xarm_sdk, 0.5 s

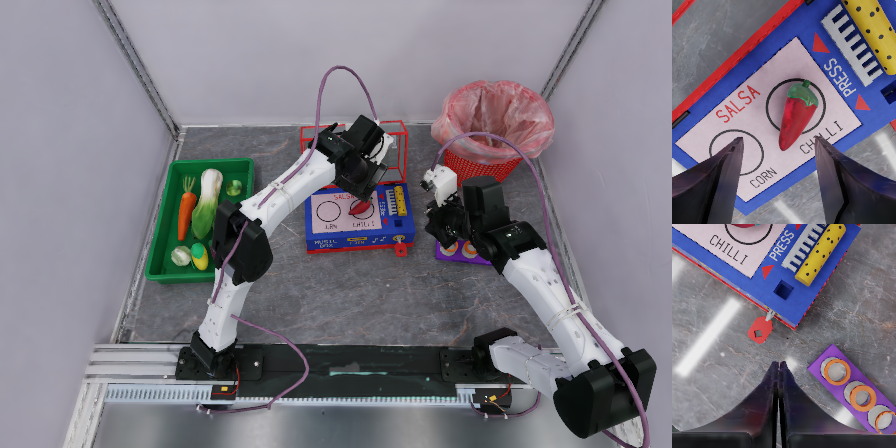R 265 -174 190, 59 48 -64, 63 -78 0, 0. L 384 -17 153, 39 -26 -88, -59 -81 -2, 54. Camera -159 7 949, 49 3 -87, 1 -100 -3
right.set_servo_cartesian([265.2, -173.8, 189.5, -179.9, -49.9, 38.9])
right.set_gripper_position(0)
left.set_servo_cartesian([383.6, -16.8, 152.6, -179.0, -28.0, -36.4])
left.set_gripper_position(563)

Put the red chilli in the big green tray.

right.set_servo_cartesian([265.1, -173.8, 189.4, -179.9, -49.9, 38.9])
left.set_servo_cartesian([378.9, -30.2, 142.9, -179.7, -28.2, -39.1])
left.set_gripper_position(569)
